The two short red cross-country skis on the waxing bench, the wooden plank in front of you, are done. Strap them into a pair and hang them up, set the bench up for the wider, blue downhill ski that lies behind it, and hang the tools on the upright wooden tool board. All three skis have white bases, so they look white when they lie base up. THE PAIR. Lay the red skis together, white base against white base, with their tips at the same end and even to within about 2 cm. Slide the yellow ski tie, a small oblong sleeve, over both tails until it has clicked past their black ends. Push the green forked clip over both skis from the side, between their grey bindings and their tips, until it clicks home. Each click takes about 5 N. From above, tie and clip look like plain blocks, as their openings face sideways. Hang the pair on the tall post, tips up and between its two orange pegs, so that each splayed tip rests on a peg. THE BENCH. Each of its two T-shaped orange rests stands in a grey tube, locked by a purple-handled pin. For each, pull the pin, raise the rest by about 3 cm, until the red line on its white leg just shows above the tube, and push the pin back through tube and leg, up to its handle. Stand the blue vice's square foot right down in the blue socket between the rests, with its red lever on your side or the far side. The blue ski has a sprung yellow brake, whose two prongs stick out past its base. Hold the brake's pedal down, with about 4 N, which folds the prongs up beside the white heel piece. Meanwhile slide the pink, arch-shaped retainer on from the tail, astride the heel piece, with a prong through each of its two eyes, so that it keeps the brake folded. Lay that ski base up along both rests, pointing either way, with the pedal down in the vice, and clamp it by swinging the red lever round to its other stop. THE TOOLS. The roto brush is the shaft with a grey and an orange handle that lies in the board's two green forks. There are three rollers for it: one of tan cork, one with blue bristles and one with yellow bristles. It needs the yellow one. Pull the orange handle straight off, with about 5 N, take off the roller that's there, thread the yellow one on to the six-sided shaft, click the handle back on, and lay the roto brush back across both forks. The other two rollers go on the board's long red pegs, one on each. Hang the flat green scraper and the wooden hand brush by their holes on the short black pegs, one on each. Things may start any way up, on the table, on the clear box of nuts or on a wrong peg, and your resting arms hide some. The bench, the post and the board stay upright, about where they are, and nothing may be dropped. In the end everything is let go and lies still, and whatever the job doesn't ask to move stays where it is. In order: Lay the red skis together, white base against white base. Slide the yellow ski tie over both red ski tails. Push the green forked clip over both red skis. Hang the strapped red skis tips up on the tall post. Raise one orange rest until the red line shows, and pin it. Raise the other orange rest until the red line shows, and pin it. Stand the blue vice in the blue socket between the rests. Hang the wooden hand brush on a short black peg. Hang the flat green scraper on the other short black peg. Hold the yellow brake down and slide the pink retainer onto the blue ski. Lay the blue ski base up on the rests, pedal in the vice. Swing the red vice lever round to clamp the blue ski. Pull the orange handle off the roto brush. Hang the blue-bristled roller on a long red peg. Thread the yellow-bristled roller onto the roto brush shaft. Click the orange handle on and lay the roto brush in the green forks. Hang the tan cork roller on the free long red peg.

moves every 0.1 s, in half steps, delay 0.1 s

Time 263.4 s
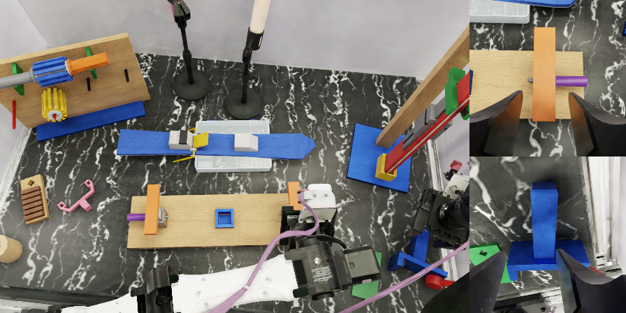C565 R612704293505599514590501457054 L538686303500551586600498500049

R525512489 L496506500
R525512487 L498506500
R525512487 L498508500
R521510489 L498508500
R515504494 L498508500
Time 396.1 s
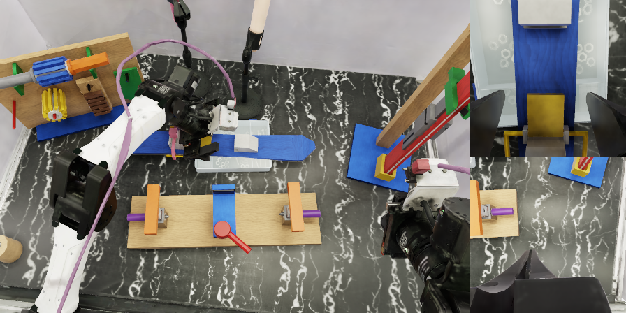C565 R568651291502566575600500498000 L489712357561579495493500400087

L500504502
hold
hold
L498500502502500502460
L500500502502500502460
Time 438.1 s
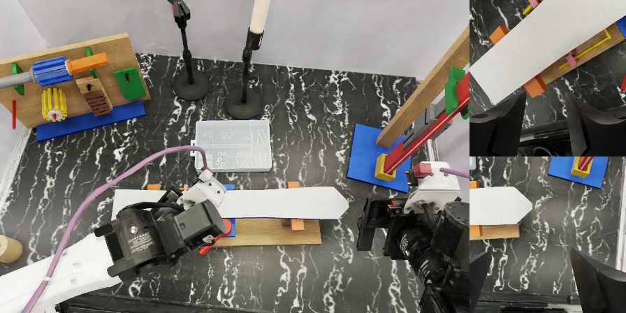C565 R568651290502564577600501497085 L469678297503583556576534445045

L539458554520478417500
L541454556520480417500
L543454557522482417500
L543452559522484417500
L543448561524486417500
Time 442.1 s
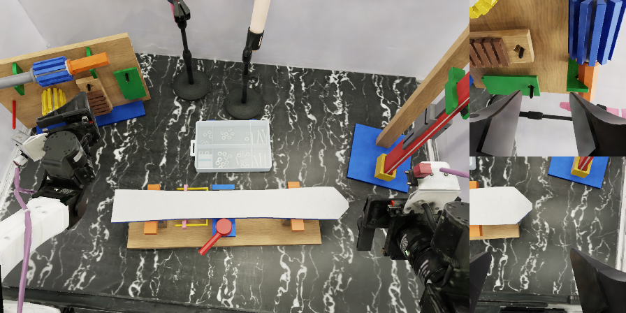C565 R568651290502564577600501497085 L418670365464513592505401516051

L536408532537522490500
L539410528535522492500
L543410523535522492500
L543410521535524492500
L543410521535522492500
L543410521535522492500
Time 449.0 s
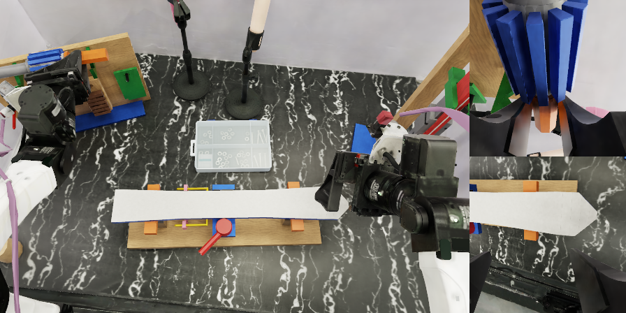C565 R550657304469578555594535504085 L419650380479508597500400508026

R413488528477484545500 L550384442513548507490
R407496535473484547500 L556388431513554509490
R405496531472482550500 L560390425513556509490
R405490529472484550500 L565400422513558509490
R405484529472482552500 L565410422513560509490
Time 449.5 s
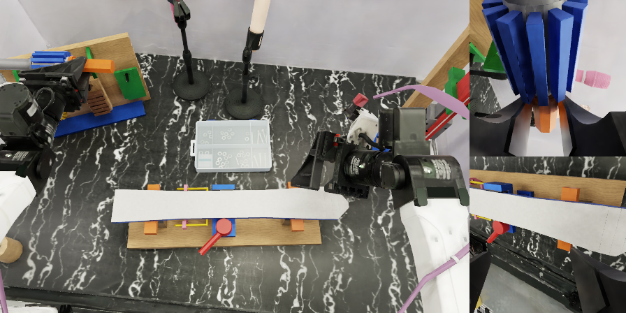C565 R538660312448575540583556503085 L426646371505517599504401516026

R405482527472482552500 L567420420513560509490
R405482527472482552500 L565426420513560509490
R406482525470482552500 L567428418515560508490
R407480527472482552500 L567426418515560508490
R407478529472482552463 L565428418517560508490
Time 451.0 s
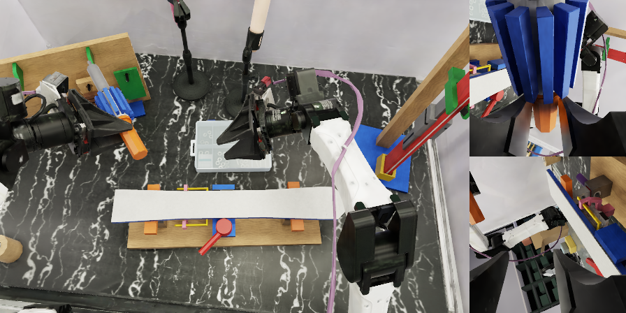C565 R495664333404527497527594478048 L455646332579541546534409522026

R475488493495494511500 L562490410498564502490
R487488491495496509500 L558492411498564500490
R491488491495494509500 L556496413496564498490
R490490487495494507500 L556504413494564497490
R492486487497494506500 L556508415491562495490
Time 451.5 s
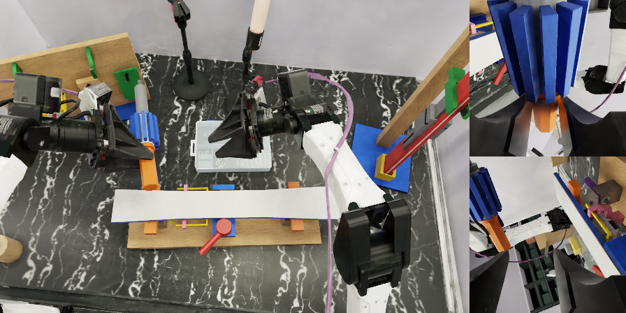C565 R492664333403525496525594477048 L465651319586550514547414517026

R493490489499494506500 L540498433497546490490
R493492489498496504500 L535496441497540488490
R493496491 L530492450499534488490
R497496494 L533494456498534486490
R500494498 L536494460498532486490
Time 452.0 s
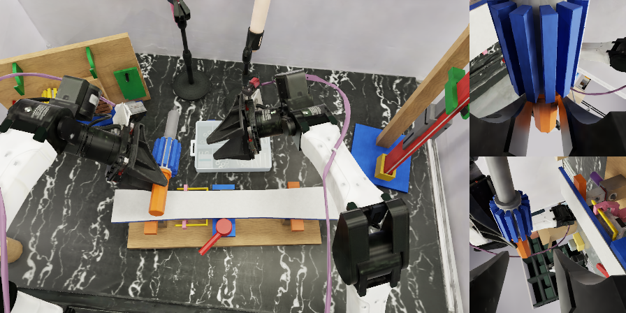C565 R491663332403522494523594476048 L471658309584554489555417510026

R502494500 L529484468498522484490
R502494502 L523478473500518484490
R502494502 L523476477500516484490
R502494500 L523478477500516484490
R502494500 L526480479498514484490
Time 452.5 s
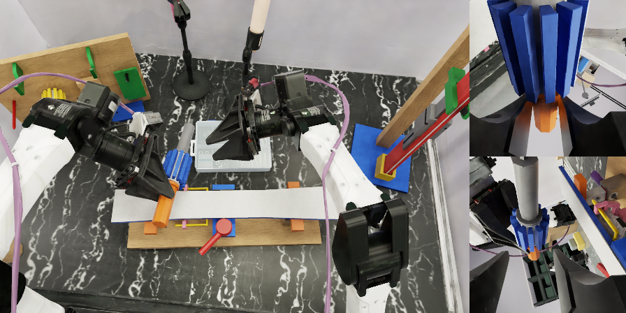C565 R491663332403521493522594476048 L473662305581555479557418506026

R502494500 L524480479498514484490
R502494500 L524480479496512484490
R502494500 L522480481496512484490
R502494500 L520478484496510484490
R502494500 L516474486496506484490
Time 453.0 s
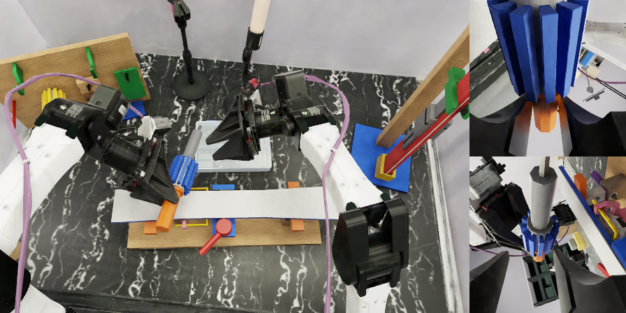C565 R491663332403521493522594476048 L475664303579555474557418503026

R502496500 L515470488498506484490
L515468488498504484490
L515468488498504484490
R500504502 L515470490496504484490
R500504502 L513472492498504486490
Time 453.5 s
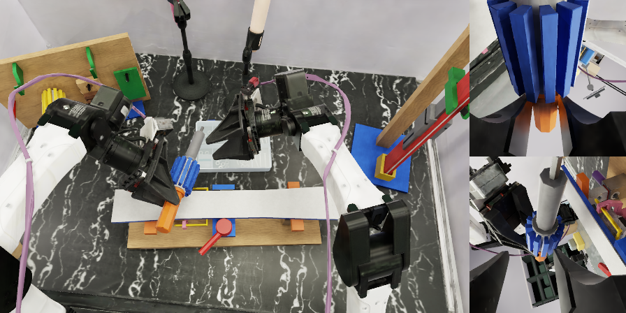C565 R491662332403521493522595477048 L475664302580553473556417503026

R500504502 L509478495499502488490
R500504502 L506488497499500492490
R500504502 L502496498
R500504502
R500504502
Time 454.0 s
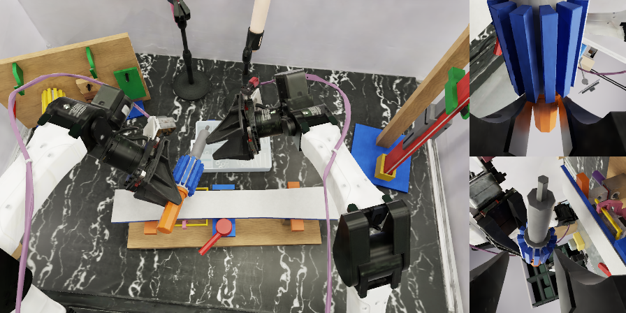C565 R491662332403521493522595477048 L477660301583548471551414503026

R500504502
hold
L498504500
hold
L498504498
L498502498
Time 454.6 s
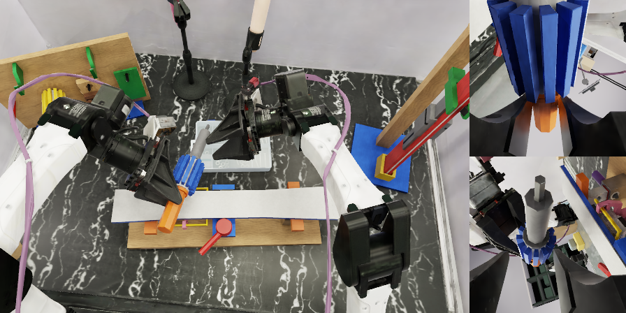C565 R491662332403521494522595477048 L477660302583548471551414502026

hold
hold
hold
R494506499496500500500
R487512495494502501500
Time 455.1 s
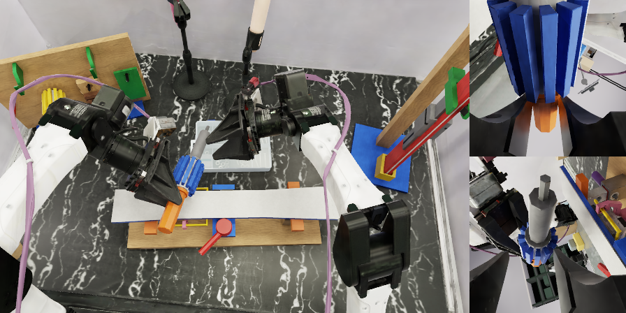C565 R491662332403522494522595477048 L477661302583548471551414503026

R475518491490504501500
R464518488488506501500
R462500488494504501500
R459484493
R463476496506502503500
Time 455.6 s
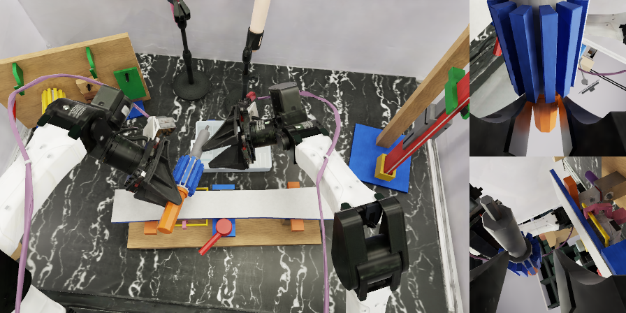C565 R488669330403522495523592467048 L477660301583548471551414503026

R468480498506502503500
R469484494
R473486495
R473488495
R473490495
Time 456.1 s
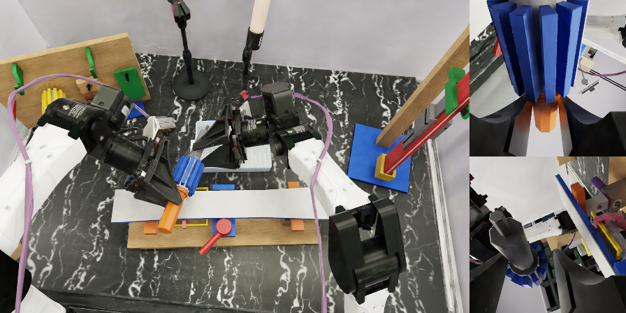C565 R483668331402521496521592468048 L477660301583548471551414503026

R475492493
R479494492
R485494494
R489494495
R489494495
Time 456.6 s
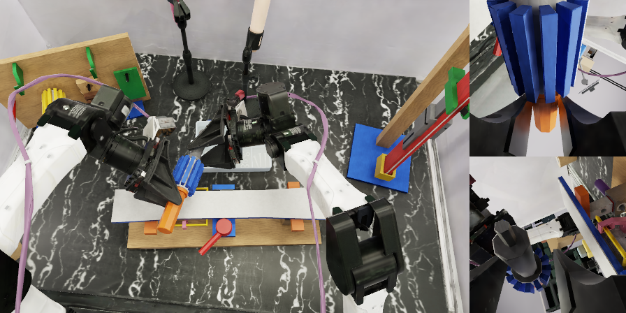C565 R481668331402521497521592468048 L477660301583548471551414503026

R491494495
R493494495
R496496496
R500496500
R500496500
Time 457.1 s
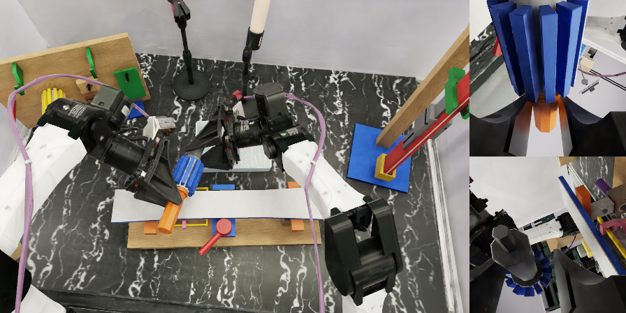C565 R480668330402521496521593469048 L477660301583548471551414503026

hold
R502496500
hold
hold
hold
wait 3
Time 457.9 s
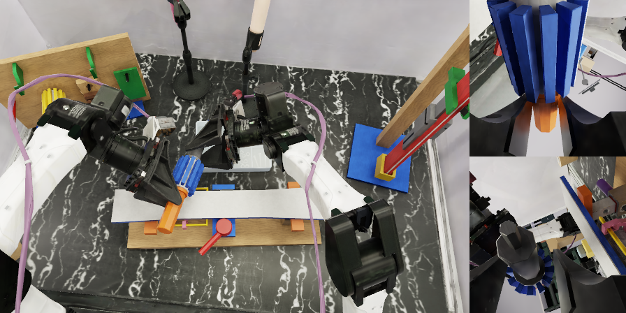C565 R480667330402521496521593469048 L477660301583548471551414503026

R500502500500500500460
R500502500500500500460
R500500500500500500464
R500502500500500500478
R500502500500500500478
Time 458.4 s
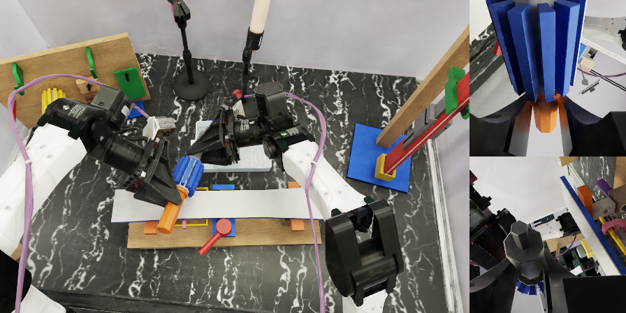C565 R480667330402521496521593470023 L477661301583548471551414503026

R500502500500500500478
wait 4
R505506511500504498490 L499496492496502500490
R509512523502508496490 L498492482492502501490
R514518533503514494490 L497488474488502501490
R517522542503518492490 L498484466484502500490
R517524544505520491490 L497480460482504500490
R520526550505522489490 L497478456478504501490
R520526550505522489490 L494478452480504500490
R520526548505520491490 L494478452480504500490
R514520537503516494490 L495480456488502499490
R504512518502506496490 L496484464496502498490
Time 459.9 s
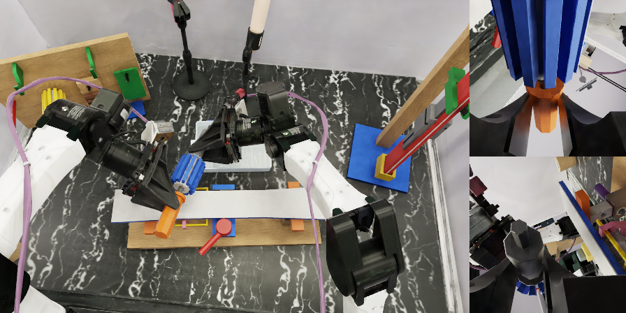C565 R481668332403522500521593469023 L476660298582548469552415506026

R494504497502498500490 L496490468502500496490
R488498483500490502490 L497494470504500498490
R488496479498488504490 L496498468
R487492477496488504490 L497500472502500500490
R489492479496488504490 L499504478
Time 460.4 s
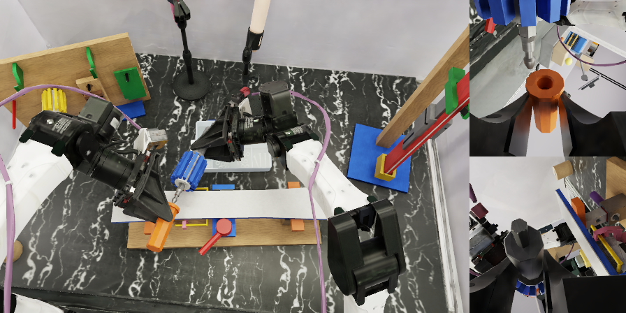C565 R481669333403524503522593470023 L474657292583548470551414503026

R491490479497488506490 L500506480
R493490479495488507490 L500506482
R493488477495486507490 L498506482498500502490
R493486477495486507490 L500506484
R493486479495488507490 L500506484
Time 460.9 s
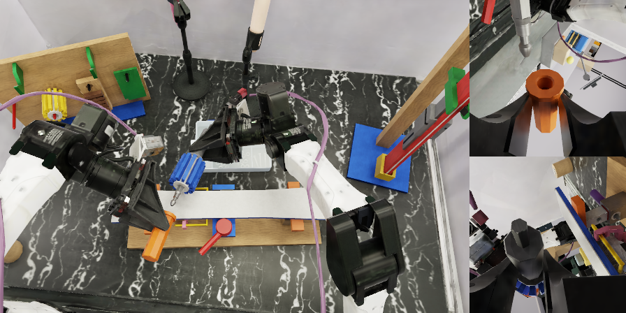C565 R481669332403524502522593470023 L473656288583548471551414502026

R496486482497488506490 L500506484
R496488482497490506490 L501508490
R496488484497490506490 L503510494
R496488484497490506490 L504510498
R496488486496490504490 L504512498494500503490
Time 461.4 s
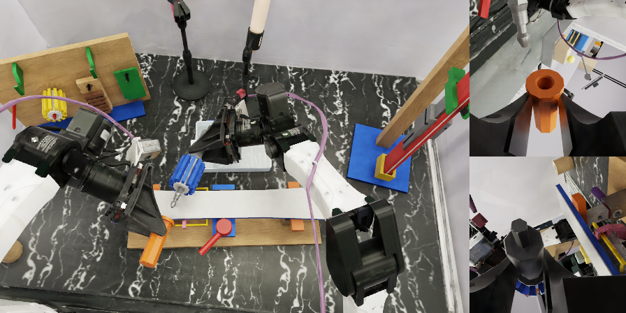C565 R480669331403523500522593470023 L472655286583548472550413501026

R497490490498494504490 L504512500
R498494496 L504512500
R498494502 L504508500
R500496504 L504506502
R500498504 L502506502
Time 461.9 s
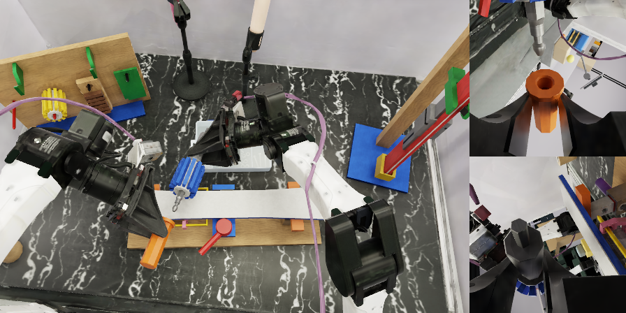C565 R480668329402521496521593469023 L472656286583548471551414502026

R498498504 L500506502
R500498504 L500504502
R500498504 L500504502
R500498504
hold
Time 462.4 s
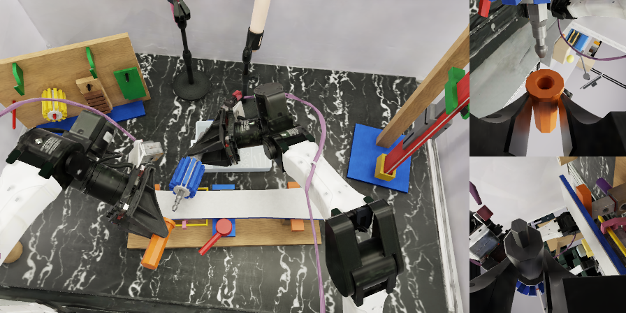C565 R480667329402521496521593469023 L473656286583548471551414502026

hold
hold
hold
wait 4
R496502515500504500490 L478508503503498508490
R491504525498506500490 L458514505506496513490
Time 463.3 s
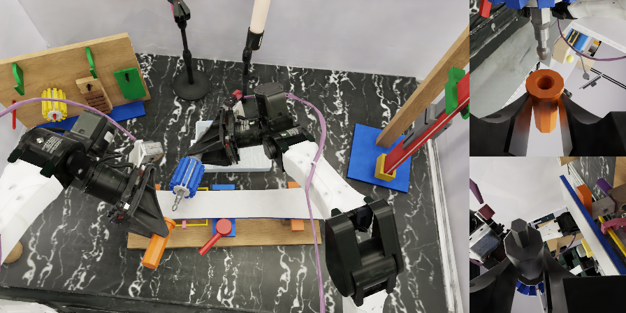C565 R480667330402520496521593470023 L473656286583548471551414503026

R485510540496510500490 L432528508511494523490
R480520551494514501490 L415538510512494531490
R478536553490516499490 L414542504514498533490
R480544549488514497490 L412544502514502535490
R479540545490514497490 L410548503514504537490
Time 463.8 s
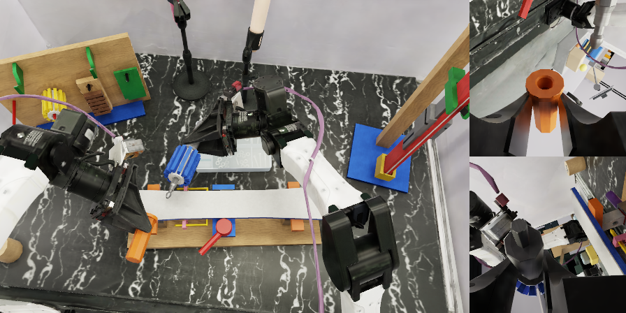C565 R478665336402518501517594469023 L462662290578559478561420501026

R479532541492512499490 L404552503515504539490
R483526528494510499490 L400552508515504543490
R486526520496506498490 L398552508515504545490
R489526513496504496490 L410542506513504541490
R491526511496504496490 L410544506513502543490
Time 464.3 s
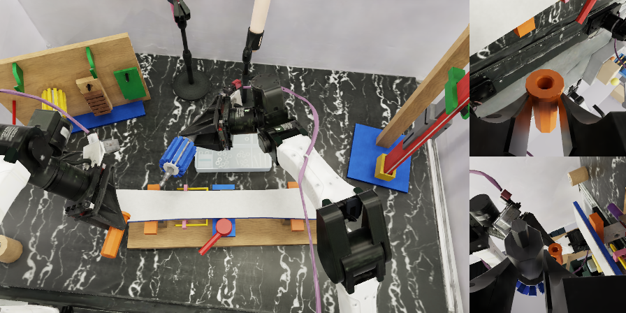C565 R476666340402518505515593466023 L447671293564576485576435494026

R491528509496504496490 L408548509514500547490
R493532507494504497490 L420544507511500541490
R493530505496502496490 L423550511515500543490
R496524504 L423556515519502544490
R498514502 L429554514519502542490
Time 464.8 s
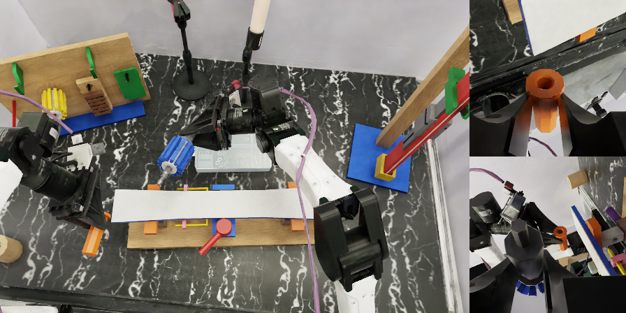C565 R475669341402519506516592465023 L435680295546588489588453492026

L430560518521504542490
L432566520523504542490
R502496498 L432574518525506541490
R502496498 L438578517525510539490
R502496498 L444572519527512537490
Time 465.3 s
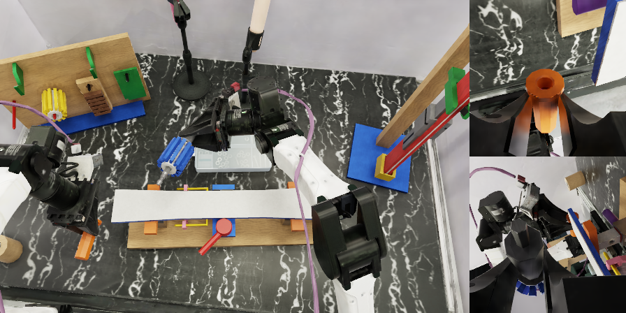C565 R475670342402520506516592464023 L425694295526596493595473487026

R502496498 L450562522526512533490
R502496498 L458550521524512529490
R502496498 L466534522523510523490
L470526520520510520490
L474520517518508518490
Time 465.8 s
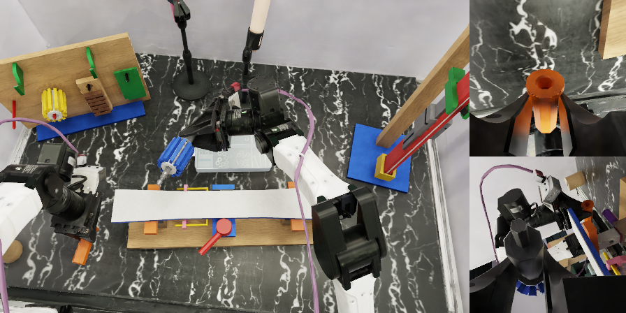C565 R475670342402520506516592464023 L420707295513599499597487481026

L475516513516508516490
L479512511514508514490
L479510509512508515490
L481508508512506515490
L481508508512506515490
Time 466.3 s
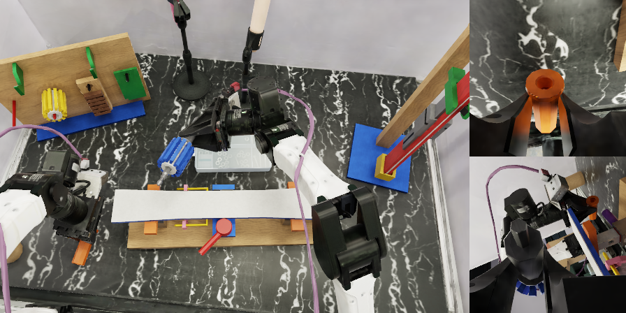C565 R475670342402520506516592464023 L418712296508600502597493477026

L481506508512506513490
L483500508511504511490
L483496510509504509490
L485492510509504509490
L485492508507502509490
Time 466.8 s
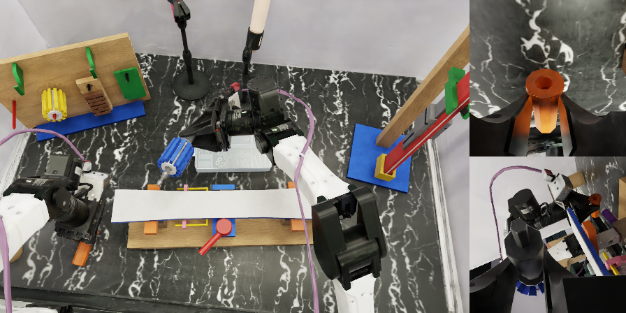C565 R475670342402520506516592464023 L417714296506600504597495475026

L487490508507502509490
L487490506507502507490
L489492505507502507490
L492494503504502504490
L494498501
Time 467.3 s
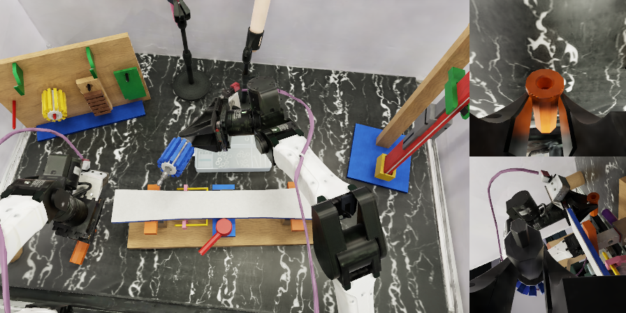C565 R475670342402520506516592464023 L416713297503600507597499474026

hold
hold
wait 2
L502510500
L502520500
L502518500
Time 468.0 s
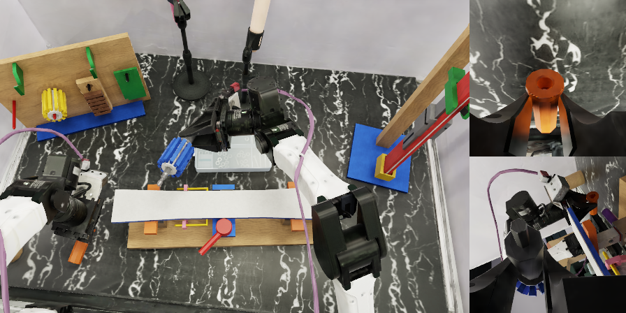C565 R475670341402520506516592464023 L415713296502600508596500473026

L502520502498498498490
L502520504
L504522502
L504526500
L504524502
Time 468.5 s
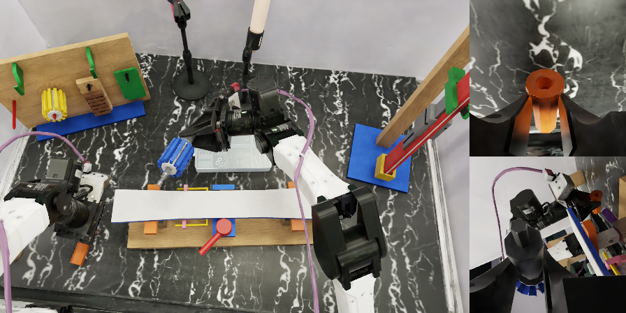C565 R475670341402520506516592464023 L415716296502600508596500473026

L504524504498496498490
L504518504
L504512502
L504508502
L504508500
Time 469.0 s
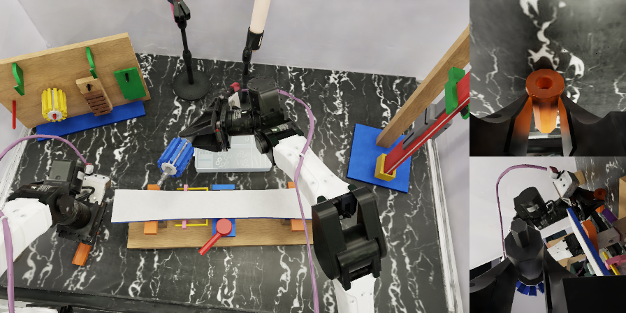C565 R475670341402520506516592464023 L415718296502600508596500473026

L504506500
L504506498
L504506498
L504504500
L504502500
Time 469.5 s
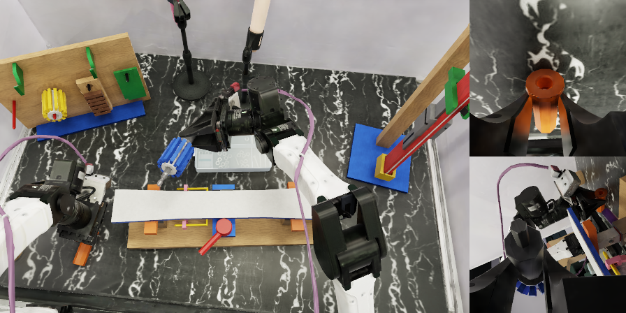C565 R475670341402520506516592464023 L415719296502600507597500474026

hold
hold
hold
hold
L502502500498500498524
L502502500500502498524
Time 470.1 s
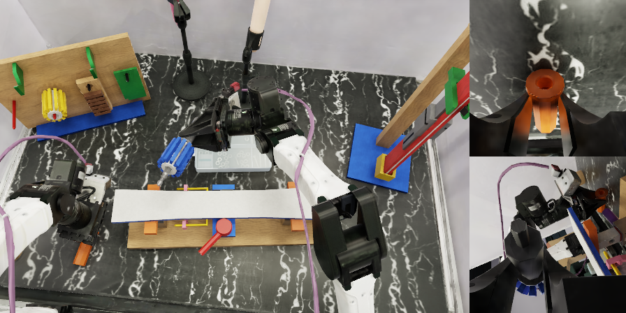C565 R475670341402519506516592464023 L415719296502600507597499475026

L502502500500502498523
L500496502
L498494502
L498494502
L496494502
L498496502
L498496502
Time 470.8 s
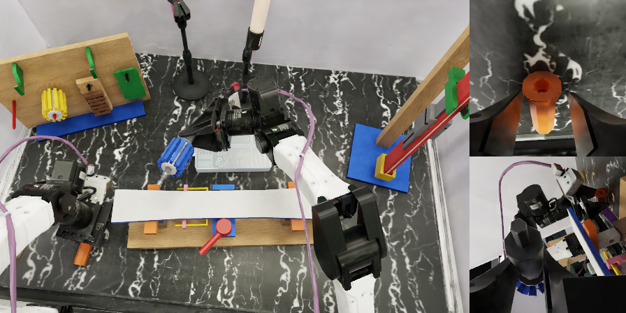C565 R475670341402519506516592464023 L416720296504600506597498475049

L498488500
L496480498
L496458496
L495436495
L499402508504498500500
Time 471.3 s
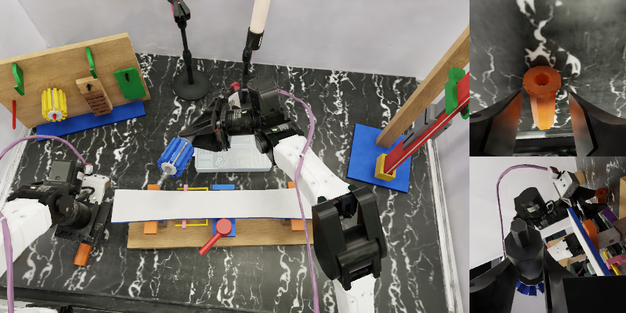C565 R475670341402519506516592464023 L416717296504600507597498474049

L503378524512498497500
L510362533519496494500
L516358532525494491500
L525358523529494489500
L532358516533494486500
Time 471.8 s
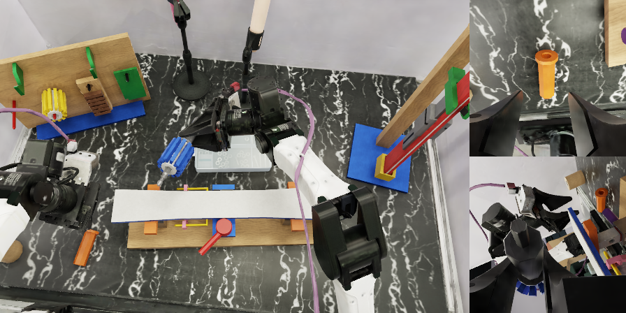C565 R475670341402519506516592464023 L417694303506597522597500475049

L543368505538496483530
L550376500542498481530
L558400493542498479521
L562414495544496477500
L571438502545496475500
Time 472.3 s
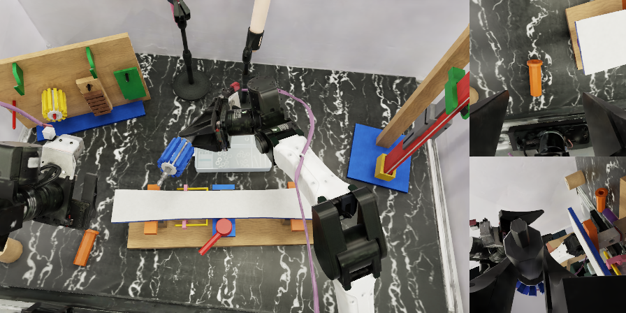C565 R475670341402519506516592464023 L425672303515587547596498473079

L576456511549494472500
L583486520547492472500
L588502530545490475500
L573498540540488477500
L576486547542486477500
